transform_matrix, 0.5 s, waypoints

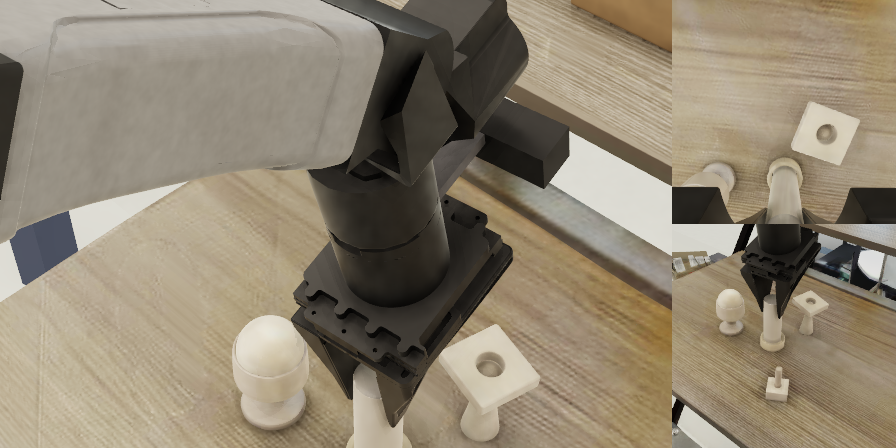R 282 40 79, 27 2 -96, 12 -99 2, 26. Camera 7 -214 590, 49 51 -71, 72 -70 0
matrix: 0.955 0.121 0.270 0.282 0.121 -0.992 0.017 0.040 0.270 0.016 -0.963 0.079; gripper: 0.026

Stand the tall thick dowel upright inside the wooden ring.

matrix: 0.957 0.120 0.265 0.279 0.120 -0.993 0.016 0.039 0.265 0.017 -0.964 0.078; gripper: 0.065
